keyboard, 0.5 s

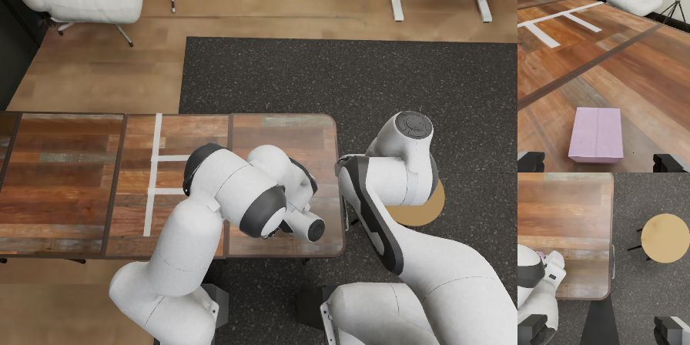R 303 870 323, 1 100 0, 100 -1 1, 78. L 57 1236 330, -44 79 43, 70 0 71, 77. Camera 1314, 1 93 36, 100 -1 0

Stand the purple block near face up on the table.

L> a1 f2 w1 i3 j3
